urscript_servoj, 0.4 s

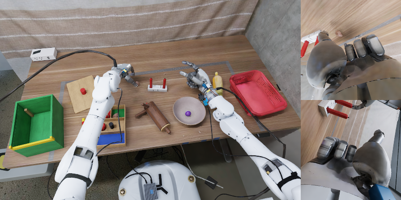R joints -49 -31 -21 -78 35 15 2, 651 -177 164, 42 91 6, -86 37 35, 95, tips -63 -111 233, -62 -224 231, -20 -142 134, 1 -143 131, 21 -149 124. L joints 21 16 32 -70 52 8 -34, 702 65 70, -1 -17 -99, 99 11 -3, 69, tips -74 127 220, -74 209 220, -32 149 122, -11 150 120, 9 156 113. Camera 68 86 850, 53 -10 -84, -18 -98 0
servoj([-0.8550, -0.5368, -0.3611, -1.3573, 0.6193, 0.2608, 0.0279]) # right
rq_move(0) # right
set_thumb([-0.063, -0.111, 0.233]) # right
set_index([-0.062, -0.224, 0.231]) # right
set_middle([-0.020, -0.142, 0.134]) # right
set_ring([0.001, -0.143, 0.131]) # right
set_little([0.021, -0.149, 0.124]) # right
servoj([0.3673, 0.2819, 0.5587, -1.2253, 0.9110, 0.1419, -0.5914]) # left
rq_move(70) # left
set_thumb([-0.074, 0.127, 0.220]) # left
set_index([-0.074, 0.209, 0.220]) # left
set_middle([-0.032, 0.149, 0.122]) # left
set_ring([-0.011, 0.150, 0.120]) # left
set_little([0.009, 0.156, 0.113]) # left

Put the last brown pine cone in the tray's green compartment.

servoj([0.3310, 0.1777, 0.6102, -1.1379, 0.9586, 0.2506, -0.5113]) # left
rq_move(62) # left
set_thumb([-0.073, 0.127, 0.220]) # left
set_little([0.009, 0.157, 0.113]) # left
